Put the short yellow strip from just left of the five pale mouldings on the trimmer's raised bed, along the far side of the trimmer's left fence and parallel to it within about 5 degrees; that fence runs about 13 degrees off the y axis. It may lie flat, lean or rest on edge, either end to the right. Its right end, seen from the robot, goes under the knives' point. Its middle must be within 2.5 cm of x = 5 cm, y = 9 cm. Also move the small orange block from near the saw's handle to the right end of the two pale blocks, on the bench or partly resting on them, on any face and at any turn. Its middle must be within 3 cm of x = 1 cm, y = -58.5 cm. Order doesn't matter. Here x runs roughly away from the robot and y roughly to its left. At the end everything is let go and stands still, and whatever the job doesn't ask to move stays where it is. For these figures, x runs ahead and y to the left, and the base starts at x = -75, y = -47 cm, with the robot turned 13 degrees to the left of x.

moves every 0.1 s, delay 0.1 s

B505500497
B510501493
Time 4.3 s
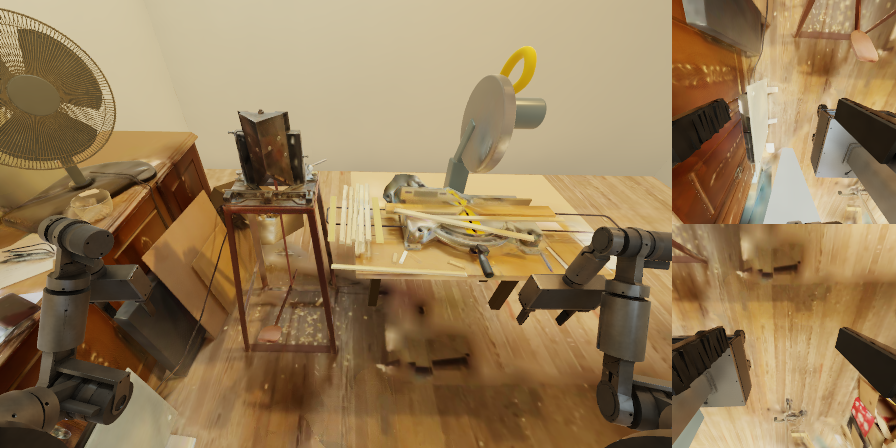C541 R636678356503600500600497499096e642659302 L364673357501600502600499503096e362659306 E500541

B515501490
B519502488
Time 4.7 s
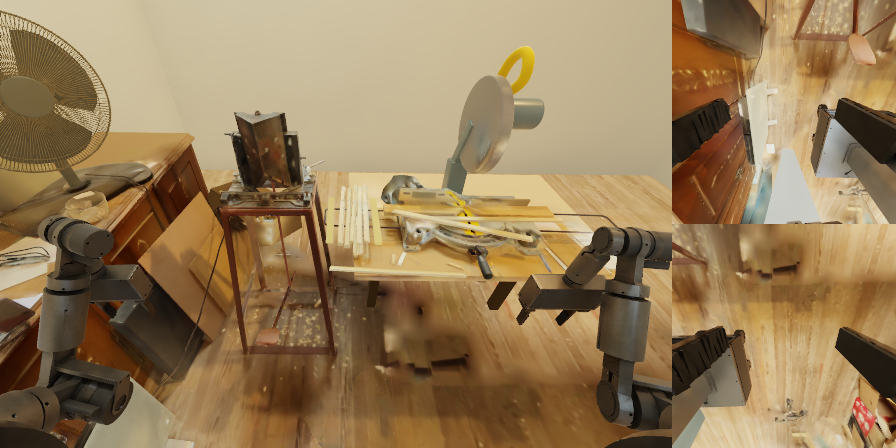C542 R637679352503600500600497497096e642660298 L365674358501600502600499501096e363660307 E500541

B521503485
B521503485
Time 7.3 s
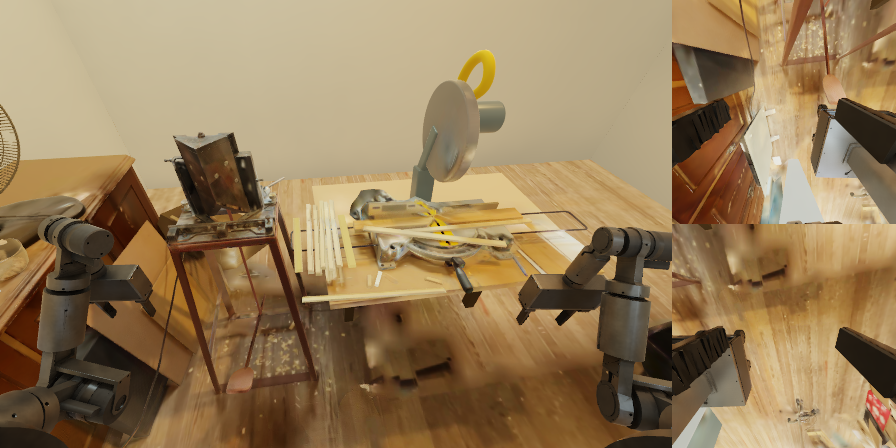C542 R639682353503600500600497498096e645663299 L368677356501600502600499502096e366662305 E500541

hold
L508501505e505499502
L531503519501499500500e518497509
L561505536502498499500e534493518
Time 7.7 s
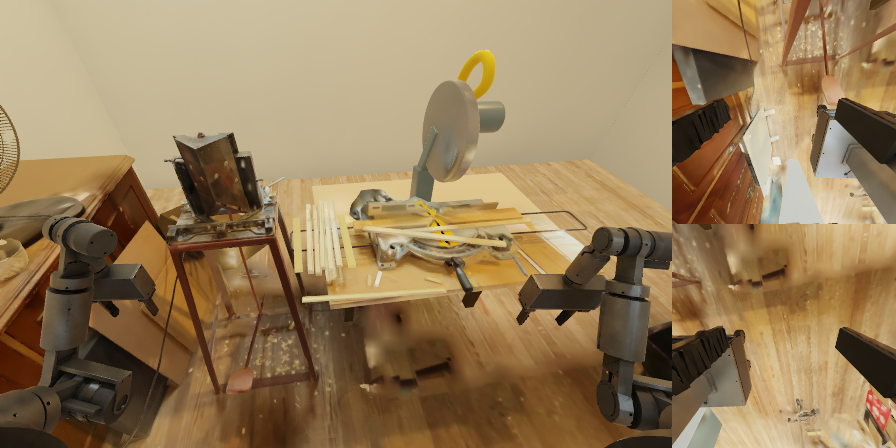C542 R639682353503600500600497498096e645663299 L371677359501600502600499503096e368662307 E500541

L587503547504498500500e548487524
L607497551507498501500e559480528
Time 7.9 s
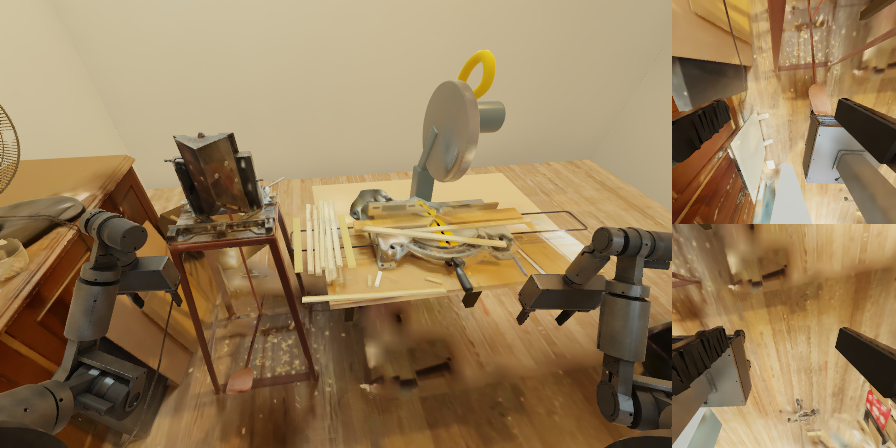C542 R639682353503600500600497498096e645663299 L387678367501600504600499505096e376660311 E500541

L620489550509498502500e565472528
L624480546512497503500e567466526
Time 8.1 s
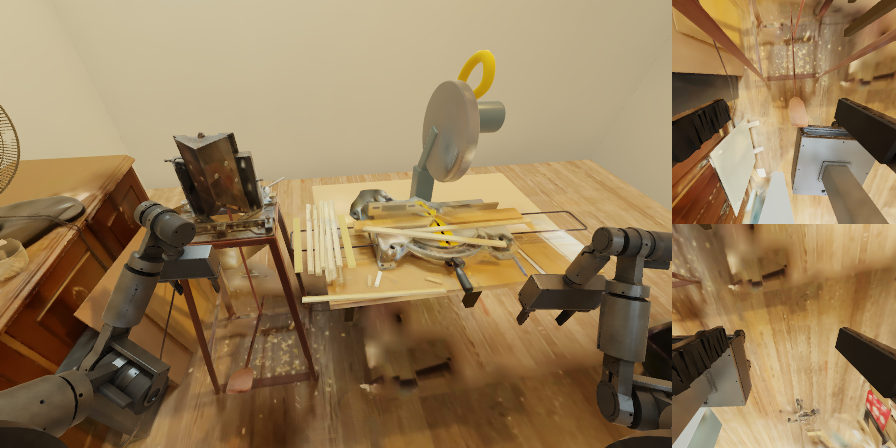C542 R639682353503600500600497498096e645663299 L411677378500599510600499507096e389655316 E500541

L620473538516497503500e566462520
L607468530517498503500e559462513
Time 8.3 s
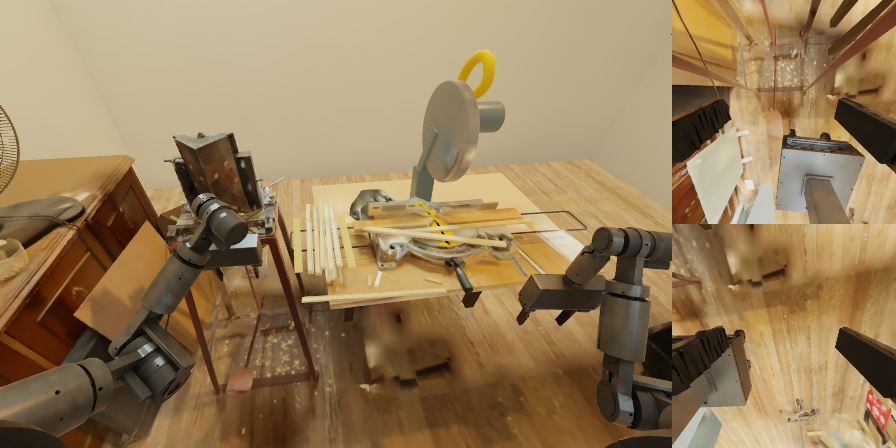C542 R639682353503600500600497498096e645663299 L438673388497598521599500510096e404648321 E500541

L590467522516498502500e550464509
L567472514514499501500e537471505
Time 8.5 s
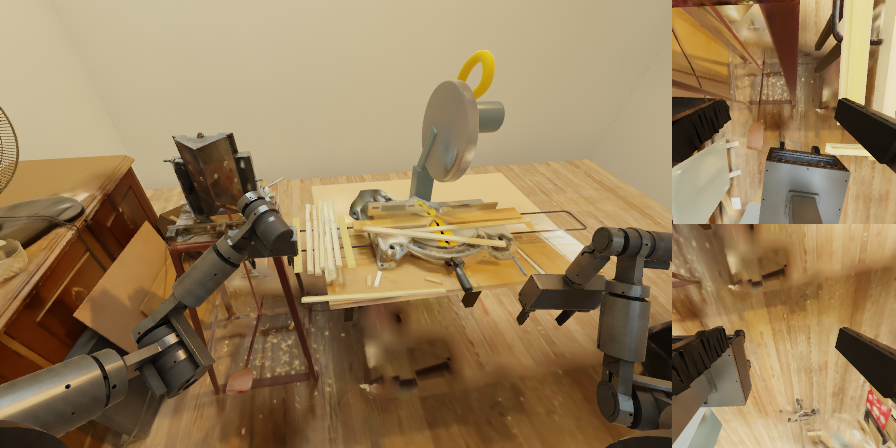C542 R639682353503600500600497498096e645663298 L460666393495594533599501512096e415640324 E500541

L538482507508500501500e521483502
L513493503e508493501
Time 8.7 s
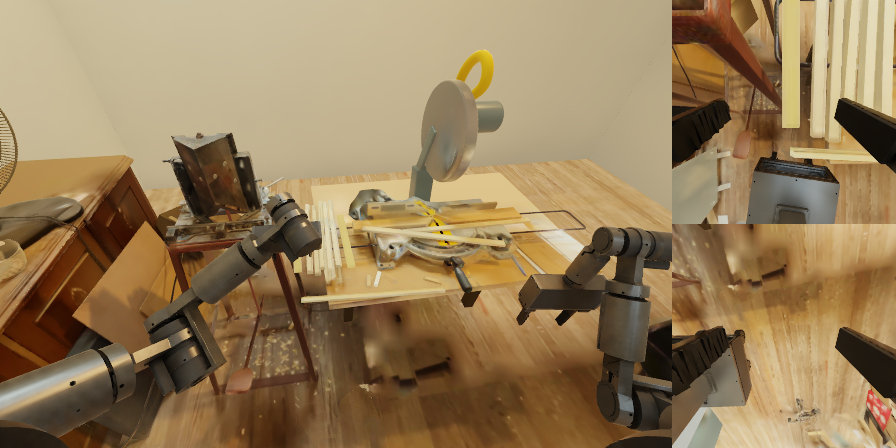C542 R639682353503600500600497498096e645663299 L472661396494591541599500513096e422635324 E500541

L503498501
hold
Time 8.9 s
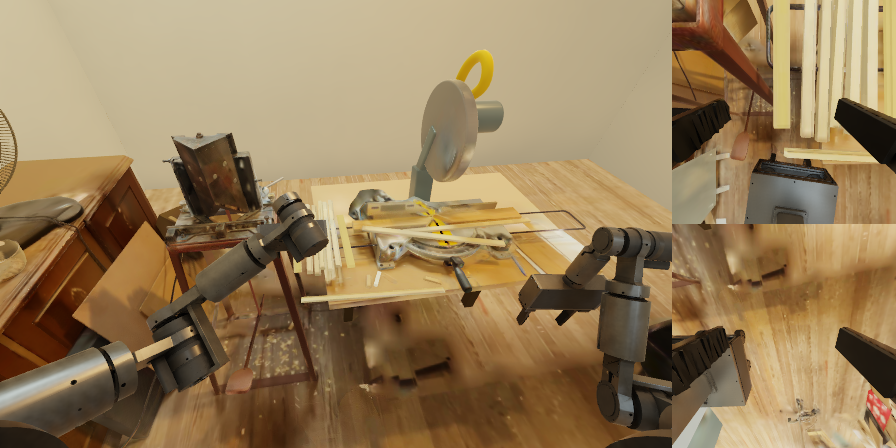C542 R639682353503600500600497498096e645663299 L474660396494591542599501513096e424633325 E500541

hold
hold
L499504502501500500460
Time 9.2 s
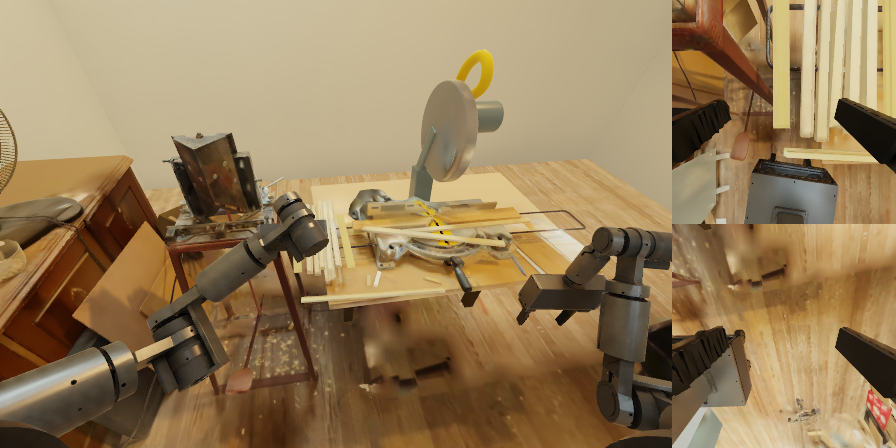C542 R639682353503600500600497498096e645663299 L474660396494591542599501513096e424633325 E500541

L498509505501500500460
L498511505500500500462
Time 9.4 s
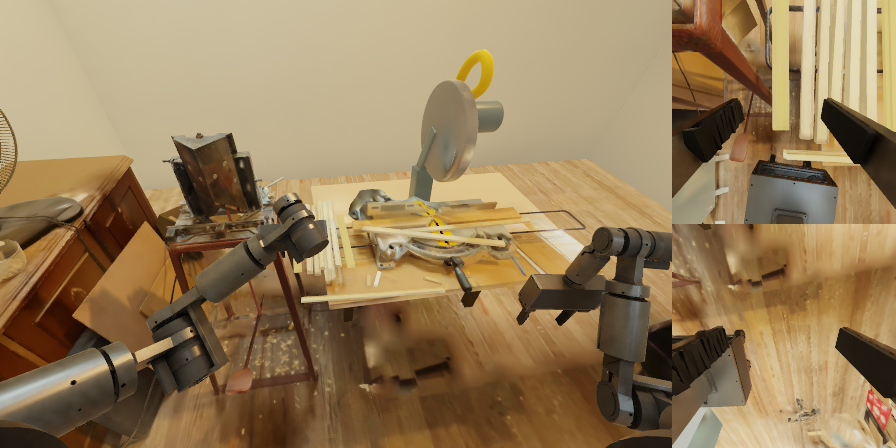C542 R639682353503600500600497498096e645663299 L474661397494590543599500513063e423634325 E500541

L498511505499500500477
L498511505499500500495e491499506
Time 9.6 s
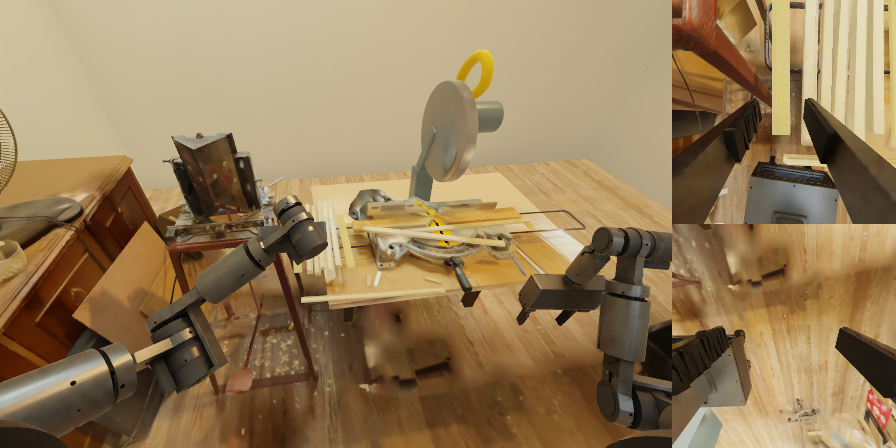C542 R639682353503600500600497498096e645663299 L474663398494590543599500513035e422634325 E500541

L498511506e490500507
L497510507
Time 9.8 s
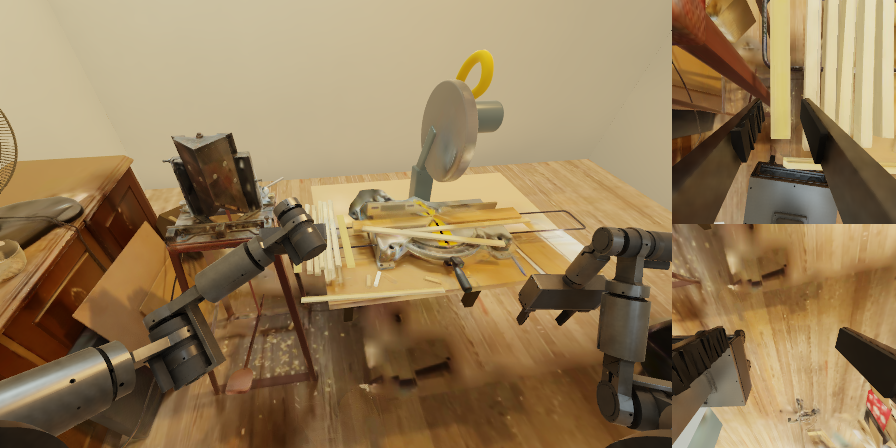C542 R639682353503600500600497498096e645663299 L473666399495591542599500513033e421634326 E500541

L498510505
L498509504
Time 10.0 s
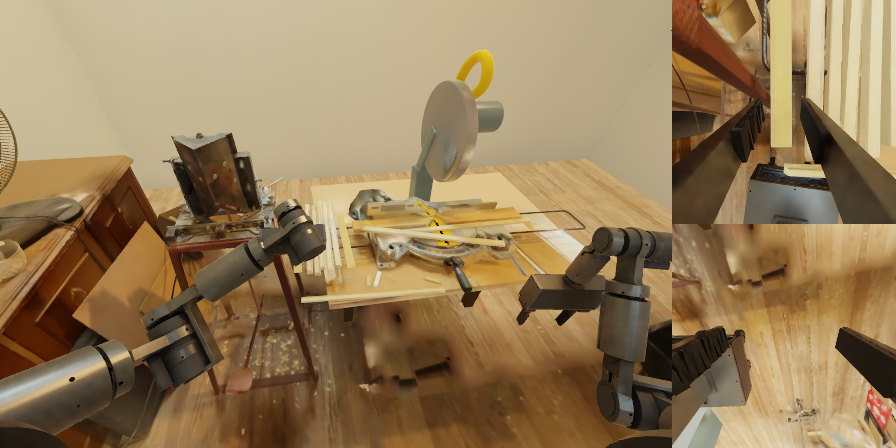C542 R639682353503600500600497498096e645663299 L473668401495591542599500513033e420634326 E500541

L498509504
L499508504
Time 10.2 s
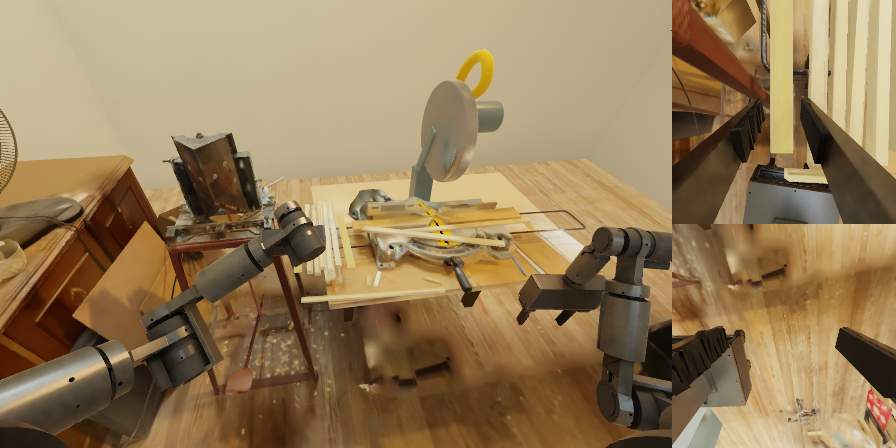C542 R639682353503600500600497498096e645663299 L473669402495591542599500513033e419635326 E500541

L499508503
L499508503e493499504
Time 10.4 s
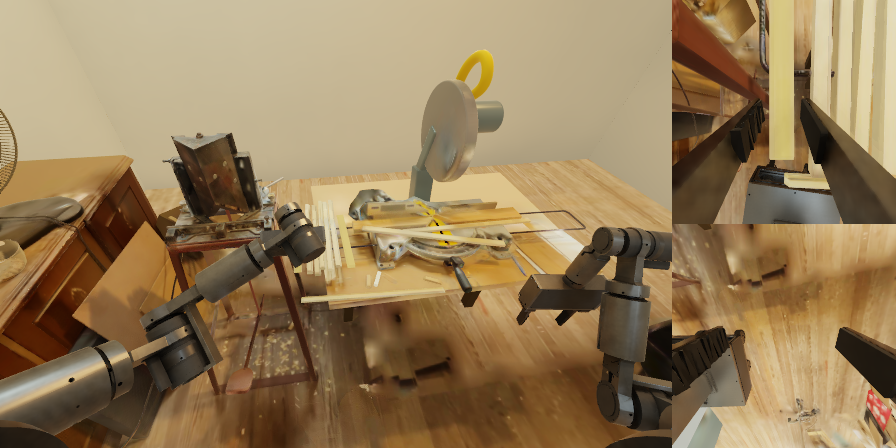C542 R639682353503600500600497498096e645663299 L473671402495591542599500513033e419635326 E500541

L499508503e492499505
L498504503
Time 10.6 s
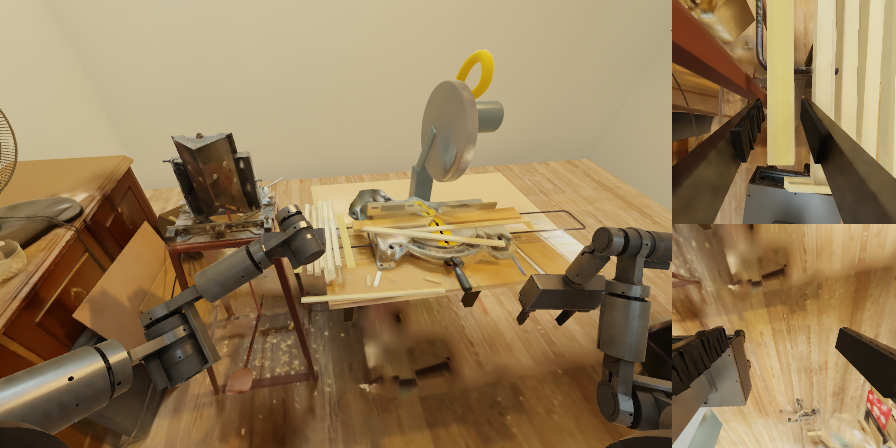C542 R639682353503600500600497498096e645663299 L473673403495591542599500513033e418635327 E500541

L499503501
L500503501
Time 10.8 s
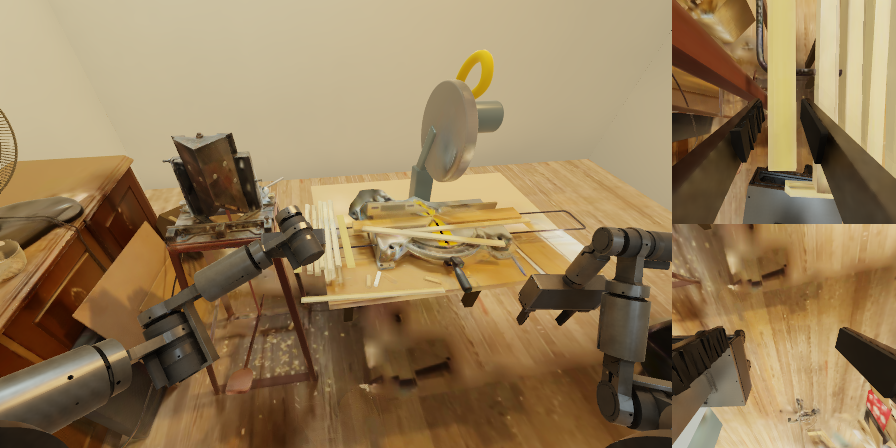C542 R639682353503600500600497498096e645663299 L472674403494591542599500513033e417635327 E500541

L500501501500499500482
L500500500500499500482
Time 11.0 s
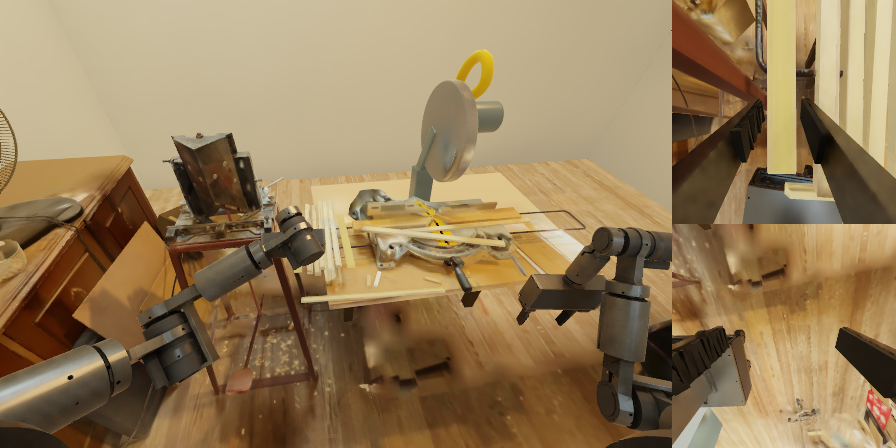C542 R639682353503600500600497498096e645663299 L472674404494591542599500513028e417635327 E500541

L500500500500500500492
L500500500500500500492
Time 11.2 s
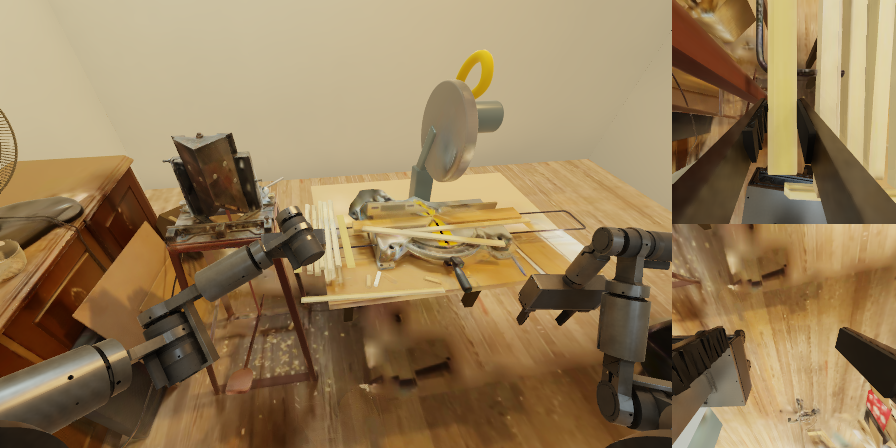C542 R639682353503600500600497498096e645663299 L472674404494591542599500513023e417635327 E500541

L500500500500500500492
L500497500
L500493500
L500490500
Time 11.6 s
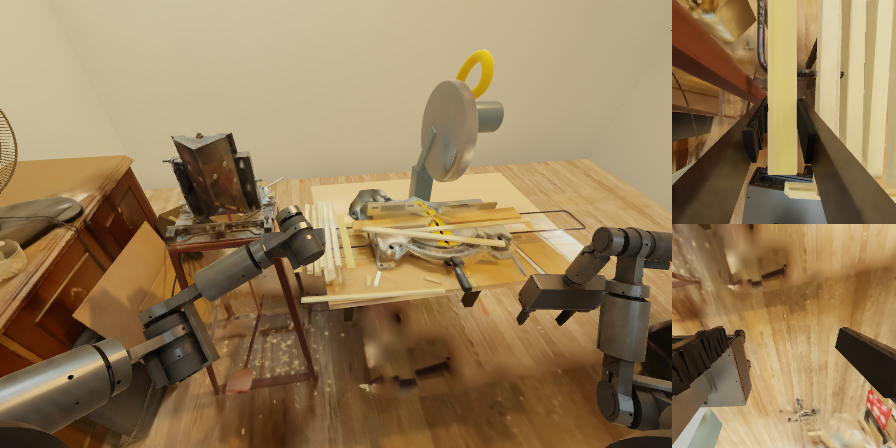C542 R639682353503600500600497498096e645663299 L472673404494591542599500514023e417634327 E500541

L500488500
L500487500e497493508
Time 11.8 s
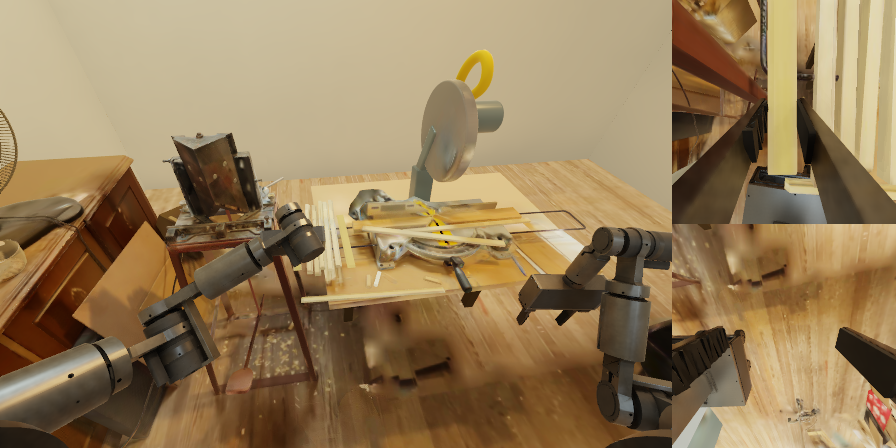C542 R639682353503600500600497498096e645663299 L472671404494591542599500514023e417633328 E500541

L501486500e496492508
L500491501
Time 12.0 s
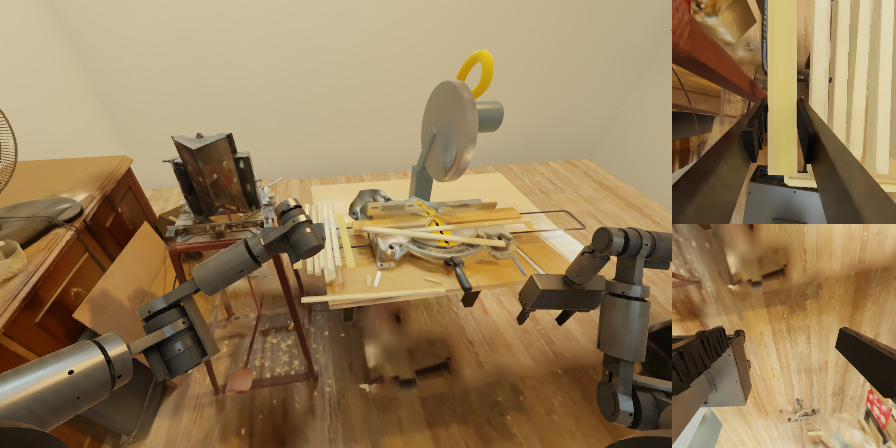C542 R639682353503600500600497498096e645663299 L472668403494591542599500513023e417632330 E500541

L500498501
hold
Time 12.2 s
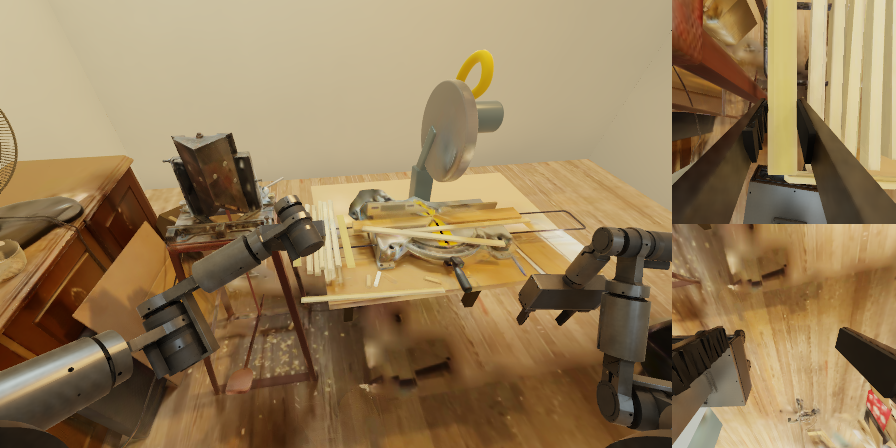C542 R639682353503600500600497498096e645663299 L472667404494591542599500513023e417631330 E500541

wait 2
L499499499500501500490e498501501
L496496497498504499490e494501503
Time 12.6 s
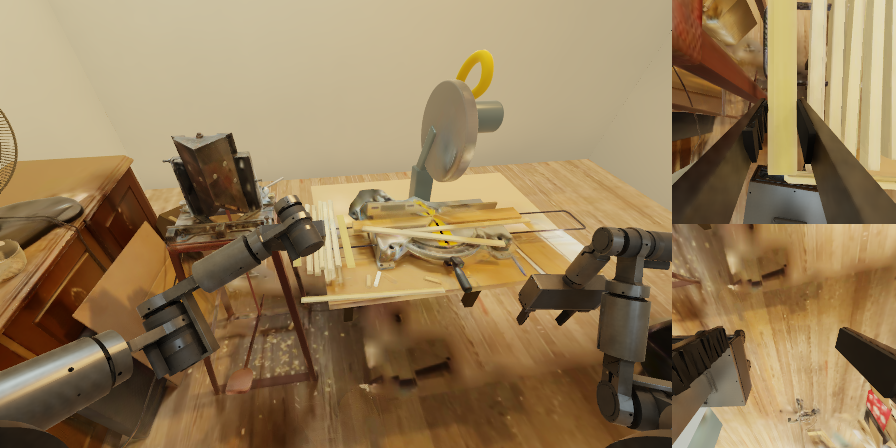C542 R639682353503600500600497498096e645663299 L472667404494591542599500513023e417631331 E500541

L493493494495509499490e489500506
L489489491492512498490e485499508
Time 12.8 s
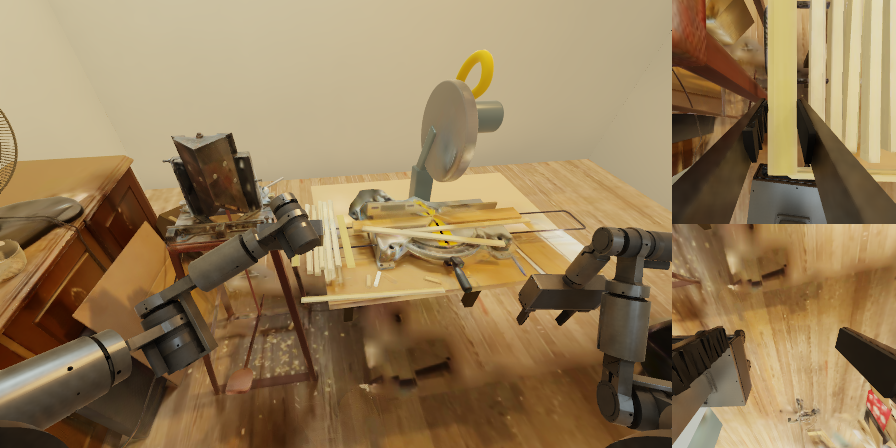C542 R639682353503600500600497498096e645663299 L471666402497592540600500508023e415631331 E500541

L486483488492516497490e480498510
L483477486492520496490e476498511
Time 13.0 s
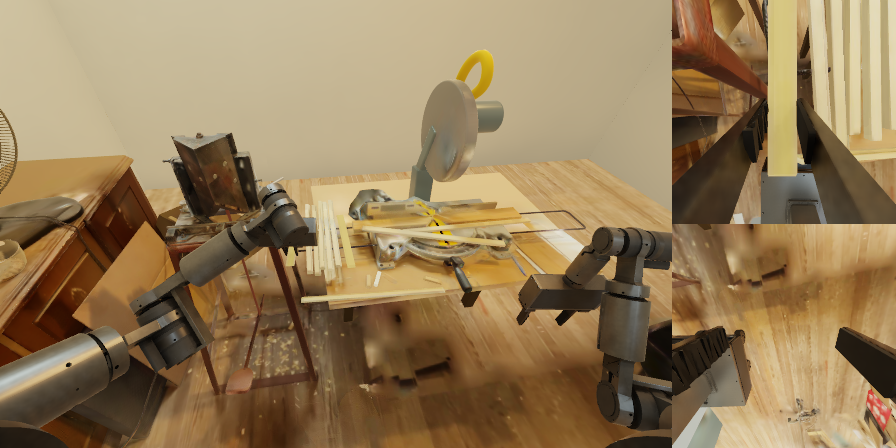C542 R639682353503600500600497498096e645663299 L469663400502594534600498497023e411631333 E500541

L480473484493523496490e473497512
L477468482495526495490e471497512
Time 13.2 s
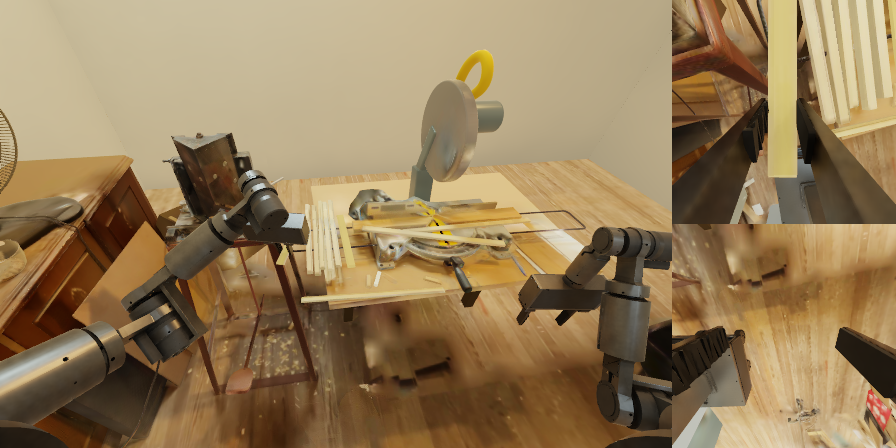C542 R639682353503600500600497498096e645663299 L464656395512596525597494476023e404630336 E500541

L472464480498528495490e469497511
L469462479500530495490e469496510
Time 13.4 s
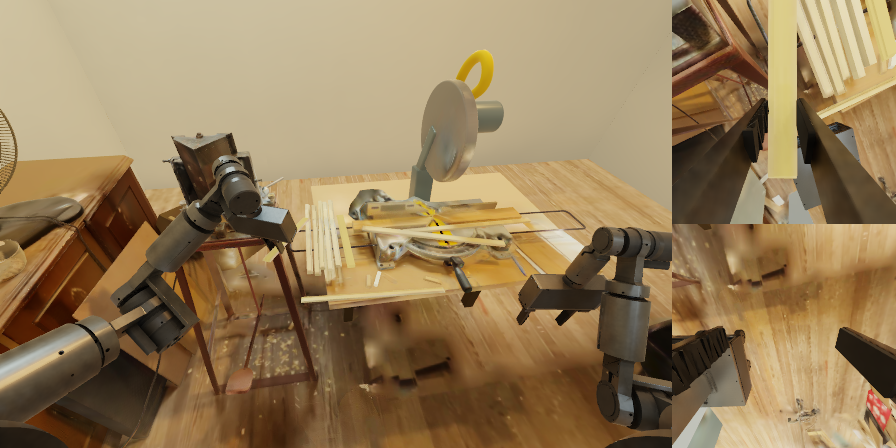C542 R639682353503600500600497498096e645663299 L460650392519596520591491461023e400630338 E500541

L467462478502531496490e469495509
L465464477505530496490e470496508
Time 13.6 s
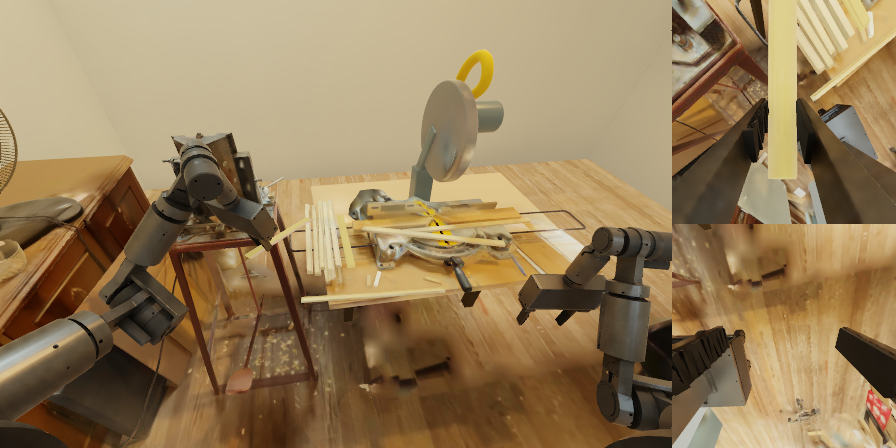C542 R639682353503600500600497498096e645663299 L453642387526595515579488440023e393629340 E500541

L464467477507529497490e471497506
L466472479508526498490e474496505
